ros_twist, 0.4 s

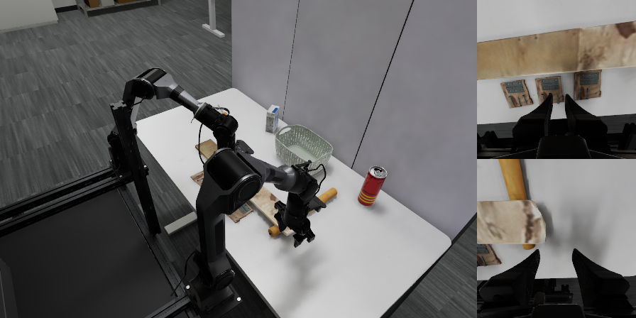R 259 -306 72, -1 1 -100, -1 -100 -1, 56. L 227 -20 78, 0 0 -100, -9 -100 0, 21. Camera -171 -643 840, 43 61 -67, 82 -58 1

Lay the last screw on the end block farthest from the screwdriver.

right_twist: {linear: {x: 0.000, y: 0.000, z: 0.000}, angular: {x: 0.00, y: 0.00, z: 0.00}}
right_gripper: {position: 0.056}
left_twist: {linear: {x: 0.047, y: 0.122, z: 0.001}, angular: {x: 0.00, y: 0.00, z: -0.15}}
left_gripper: {position: 0.021}
